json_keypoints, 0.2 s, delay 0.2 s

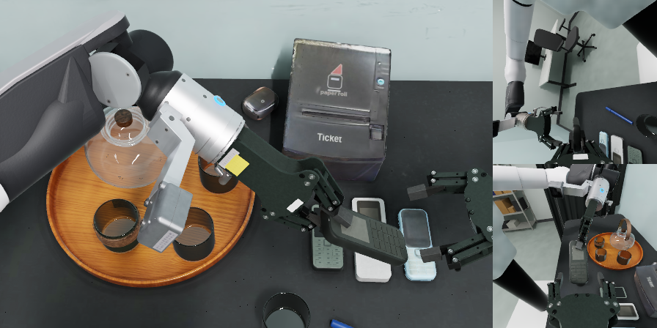R 399 -159 282, -8 92 -38, 99 4 -13, 69. L 394 -63 282, -37 -81 -45, -14 53 -84, 14. Camera 96 16 848, 54 2 -84, 4 -100 0
{"right": {"points": [409.1, -269.6, 327.5, 354.6, -160.6, 288.3, 443.2, -157.2, 276.4]}, "left": {"points": [438.9, 34.4, 336.5, 392.0, -53.8, 267.8, 396.6, -71.9, 296.4]}}

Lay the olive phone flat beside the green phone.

{"right": {"points": [407.3, -245.4, 317.9, 350.5, -137.5, 278.3, 440.1, -132.4, 267.0]}, "left": {"points": [439.0, 34.3, 337.0, 393.1, -57.6, 274.3, 395.8, -68.3, 291.1]}}
